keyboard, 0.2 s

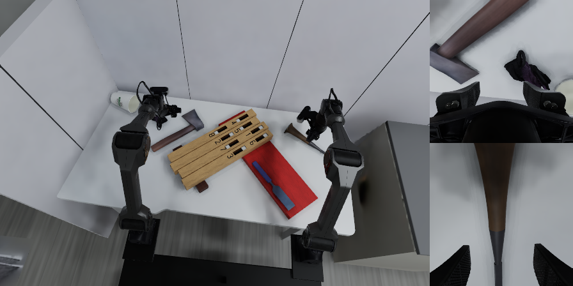R 455 995 572, 6 99 8, 63 -10 77, 55. L -201 996 669, 4 92 39, -100 4 2, 72. Camera 1089, 2 89 46, 100 -2 0

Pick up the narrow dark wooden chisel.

R> x1 L> d24 f2 s14 i1 e17 x1
